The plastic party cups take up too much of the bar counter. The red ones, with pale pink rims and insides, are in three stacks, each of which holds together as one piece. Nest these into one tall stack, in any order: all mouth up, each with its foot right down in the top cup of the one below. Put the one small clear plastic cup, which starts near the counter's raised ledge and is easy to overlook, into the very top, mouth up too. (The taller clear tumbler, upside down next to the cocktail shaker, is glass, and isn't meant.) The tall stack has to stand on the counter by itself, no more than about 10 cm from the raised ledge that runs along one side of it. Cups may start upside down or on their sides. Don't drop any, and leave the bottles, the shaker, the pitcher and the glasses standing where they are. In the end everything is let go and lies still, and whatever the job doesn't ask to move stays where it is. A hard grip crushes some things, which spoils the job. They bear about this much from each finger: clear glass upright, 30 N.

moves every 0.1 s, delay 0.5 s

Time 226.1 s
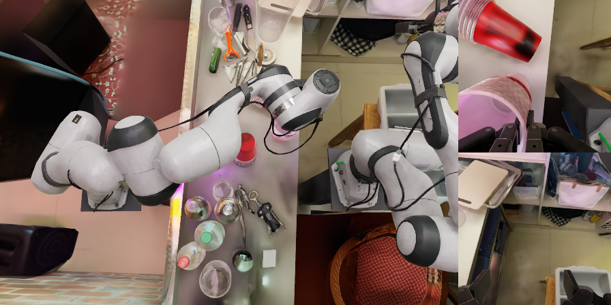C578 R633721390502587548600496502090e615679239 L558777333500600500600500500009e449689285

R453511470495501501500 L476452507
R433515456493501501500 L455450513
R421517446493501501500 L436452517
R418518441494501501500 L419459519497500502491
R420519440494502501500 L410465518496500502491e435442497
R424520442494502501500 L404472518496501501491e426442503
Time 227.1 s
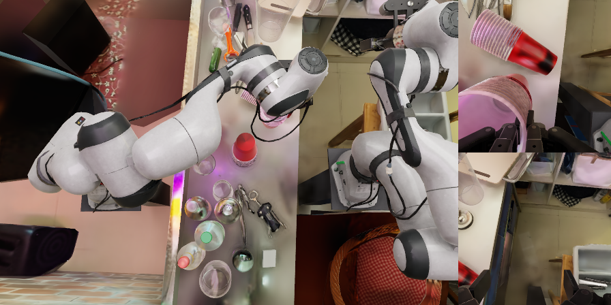C578 R607728376503594535600496503090e617685234 L543758342501600503600499501009e437675284

R445511460494502501500 L455510503497502500491
R437512456492502501500 L462514507
R425515450489502501500 L471523509504502501491
R419517447488501501500 L478530508505501500491
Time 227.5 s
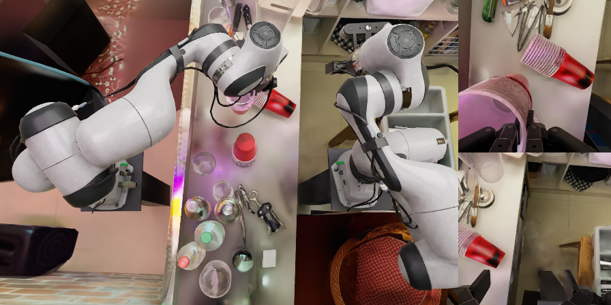C578 R584735360502596528600497503090e622691230 L514750352500600503600500502009e417661284

R418518446487501500500e485465522 L486533506505500500491
R418518446486501501500 L491533504505500500491
R420518448486501500500 L496524503504500500491
R422519450487502500500 L501515503503500499491
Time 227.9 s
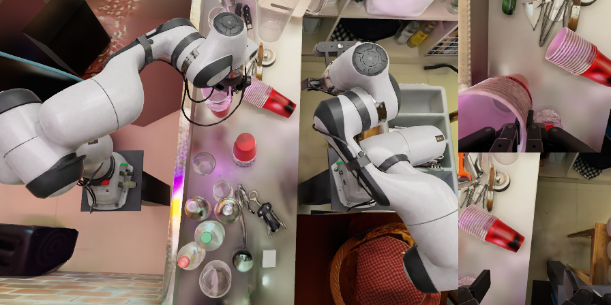C578 R567740349501597523600498502090e624692230 L498755353500600495600500501009e405655288

R426522455489502501500 L505504505
R429526460490502501500 L508496507
R439527468492502501500 L509492507
R447526473493502501500 L510491506
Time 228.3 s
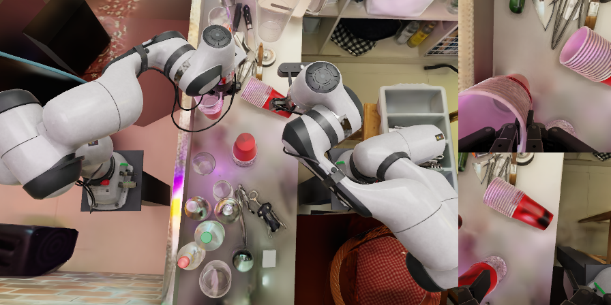C578 R541747332501599513600499502090e621685235 L491769354500600498600500500009e404655287

R459519480494502502500 L510491505
R469512486495502502500 L510491505
R479504492497502502500 L509491505
R486500495497502502500 L508492504
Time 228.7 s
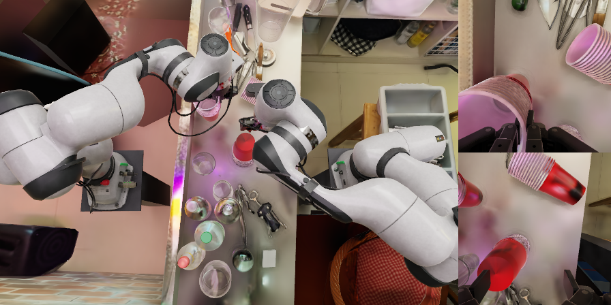C578 R524754321502600506600498502090e615679240 L489772354499600498600501501009e404655287

R489498497498502502500 L505493503
R491498498498502502500 L501496501
R491498498498502502500 L498498500
R492498498499502502500 L497500499
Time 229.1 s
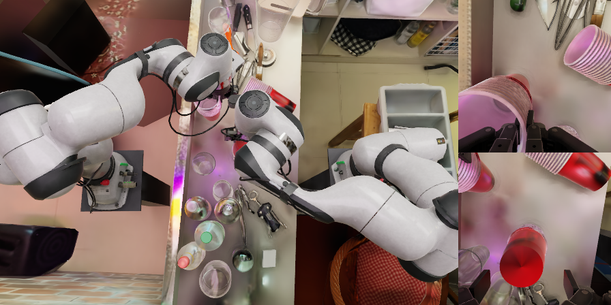C578 R513762315502600502600498502090e608675244 L491772354501600498600499501009e405655287

R493498499 L497500500
R495499499 L497500500
R497500500 L498499501
hold
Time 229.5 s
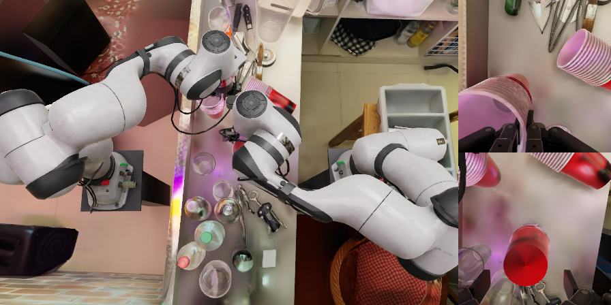C578 R512762315502600501600498502090e607675244 L493770355502600499600498500009e405655288

hold
hold
hold
hold
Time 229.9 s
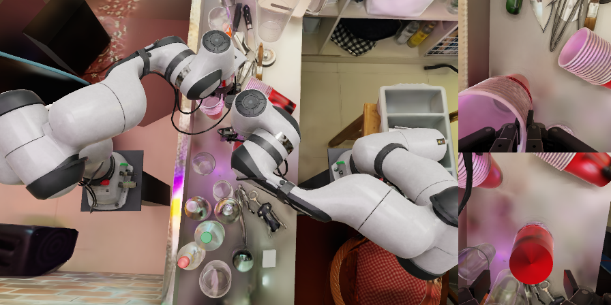C578 R510761314500600500600500501090e607674245 L492770355501600499600499500009e405655287

hold
hold
R502504500 L500503500
R503508501 L500506500
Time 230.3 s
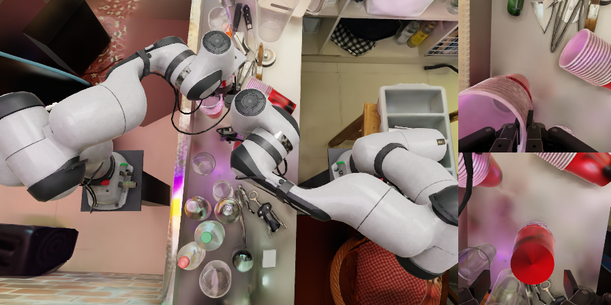C578 R510761314500600500600500500090e607674245 L492770355501600500600499500009e405655286

R504519502 L499513500499500501491
R506528504 L499520499499500502491
R508537505 L499525499
R508540505 L500528500499500502491
R508534504 L502524500
R507528504 L503519499
R506517504 L505510498
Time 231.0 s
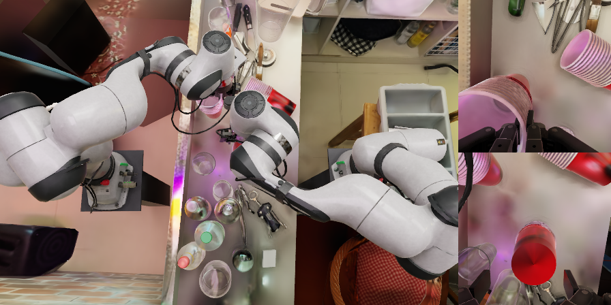C578 R510764314500600500600500500090e606674245 L491771355499600499600501501009e407656287

R505509504 L504507497
R504505503 L504507495
R504503503 L504507495
R504503503 L504507495
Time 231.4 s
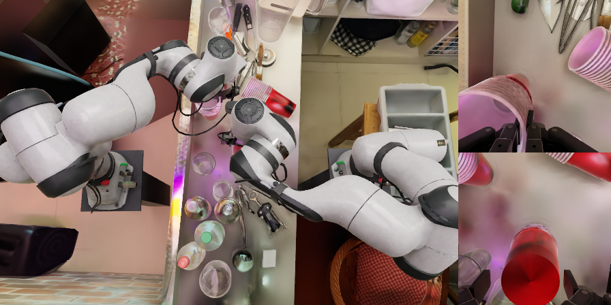C578 R511774314501600501600499498090e604675245 L490778356496600499600504501009e410656289

R505503503 L504507495
R504503503 L504507495
R504502502 L503507495
R502501501 L503507495
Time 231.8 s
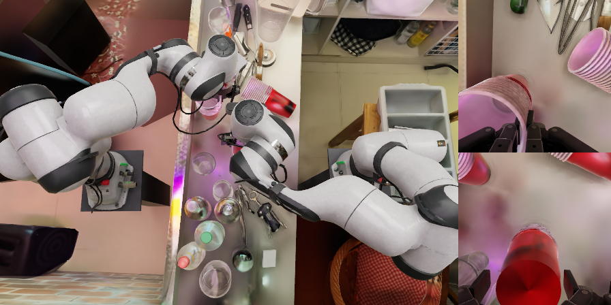C578 R511776314501600501600499498090e603675245 L490778357496600499600504501009e410656291

L503507495
L503507495
L503507495
L503507495
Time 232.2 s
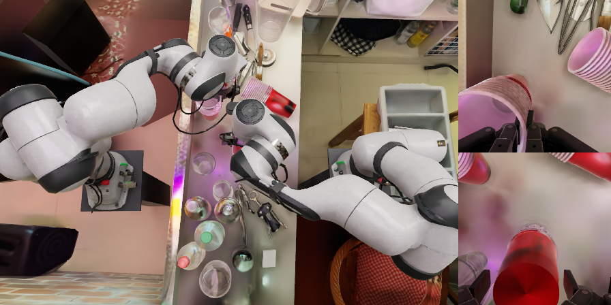C578 R511777315500600500600500500089e603675245 L490778357496600499600504501009e410656291

L503507495
R500500499499500500460 L503505495499500498525
R500501499499500500460 L503502495499500498525
R500501499500500500462 L503496495499500498525
R500501499500500500477 L503491495499500498515
R500496499500500500478 L503476495
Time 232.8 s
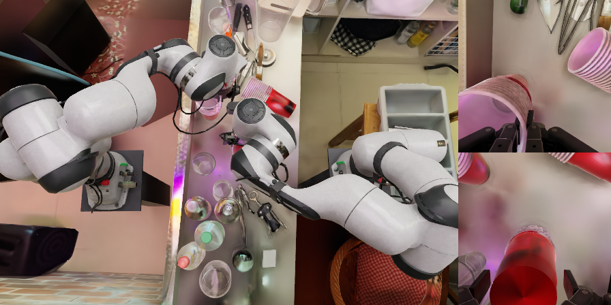C578 R512777315500600500600500500089e603675245 L490778357496600499600504501009e410656291

R500490499500500500478 L503464494
R503476504 L502453497499501493511
R506463508500500501490 L502447502500501488511
R515453523500500503490 L498450509502501478511
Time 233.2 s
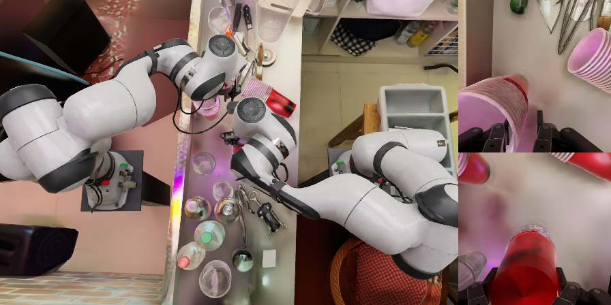C578 R512777315500600500600500500072e603674246 L491777357496600499600504501034e409656290

R524448536502499505490 L493454514504500471500
R535448555503499509490 L486462517505499465500
R545452567503500512490 L480470520506498462500
R549457572504500517490 L477477520505497463500
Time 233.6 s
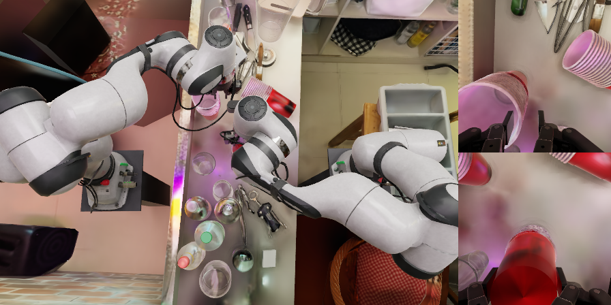C578 R511773316498600498600502500072e605673246 L492765357502600496600498501043e404655286

R549460572504501521490 L476483519504497464500
R542465567505501527490 L478485518502497464500
R535468561504501533490 L480485518501497464500
R527473553503501538490 L480486518499497463500
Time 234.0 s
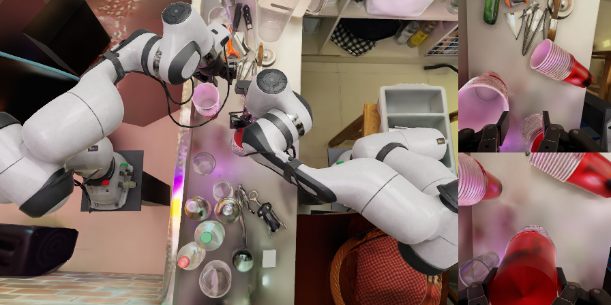C578 R515760327489599496599511500072e609671248 L494749361533594495594467500045e397656277

R522477547503501541490 L481486517498498463500e474491525
R516483539502501543490 L482489514497499466500e479490530
R510487535501501543490 L485494513496500468500
R503493531499500545490 L490506509495500477500
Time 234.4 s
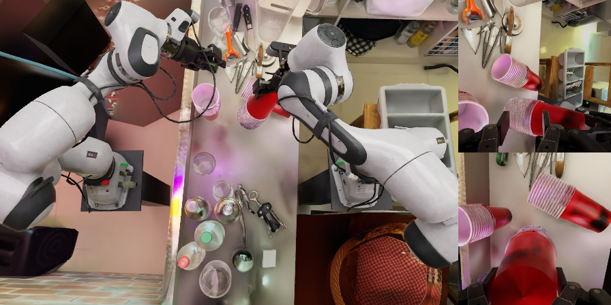C578 R530749352462592496592538500072e615668251 L491735370574567500567426497045e386656270

R499496529498500547490 L494516507494500485500
R494499525498499547490 L498526503493500494500
R493501525498499547490 L501530499493501499500
R491502524498499543490 L502532496493501502500
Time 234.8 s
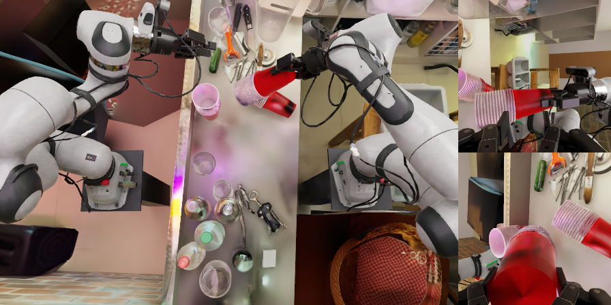C578 R537744364429571499571571500072e620664256 L487723376594535502535406495045e381655273

R491503524498499540490 L502532496493501503500
R491502523499498531490 L501532496492500503500
R491499521500498524490 L501532496492500504500
R491495517500497515490 L500530497493500503500
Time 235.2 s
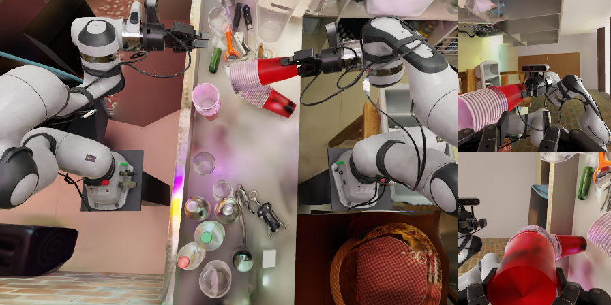C578 R540744371403524501524597500072e623655279 L484717379599514502514401494045e379654278

R492488511501497509490 L500522499495500503500
R494482506502497505490 L500512501497500502500
R495477503502497504490 L499504501
R495476500502497504490 L499498501
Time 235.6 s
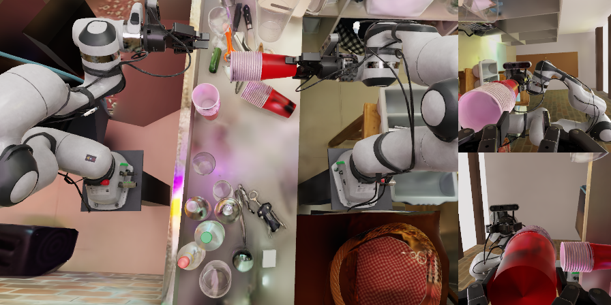C578 R539748375400490502490600499072e619651311 L485719378599514501514401496045e379653280

R495477499502497504490 L500496500
R496480498501498503490 L500495500
R497486497 L500495500
R498491497 L500496499
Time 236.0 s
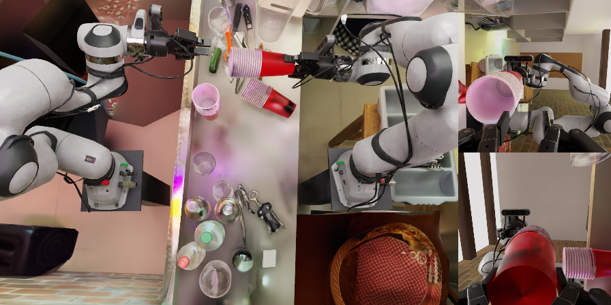C578 R539751378401486502486599498072e617654324 L485726378599517500517401501045e379652283

R499496497 L499498498
R500500498 L499499498
R501503498 L499500497
R501505498 L499500498
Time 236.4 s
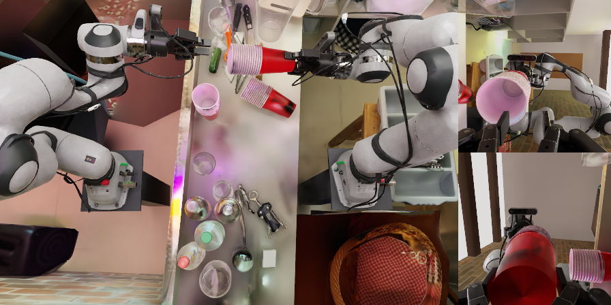C578 R538746378402483500483598501072e617654323 L485725378599517500517401501045e380652284

R501505499 L499501498
R501504500 L499501498
R501503501 L499501499
R501502502 L499501499
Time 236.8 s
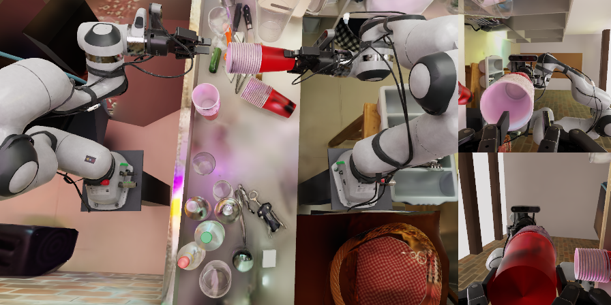C578 R537744378402482499482598500072e617653321 L485725378599517500517401500045e379652283

R501501502
R500501502
R500501502
hold
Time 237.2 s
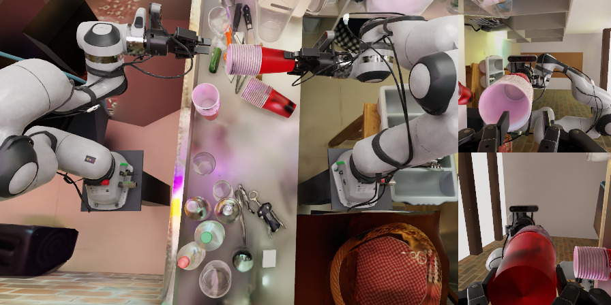C578 R537745377402482499482598499072e617653321 L485725378599517500517401499045e379652283

L507502497
L515503494500499499500
L533506493
L549507493500498497500
L558508496501498497500
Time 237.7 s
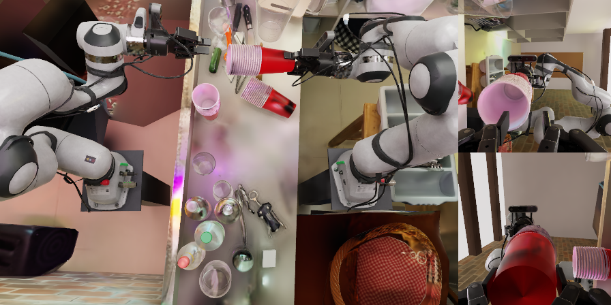C578 R537745377401483499483599499072e617653321 L485725378599517500517401500045e379652283

L562510503
L555509510
L547509515
L533507517
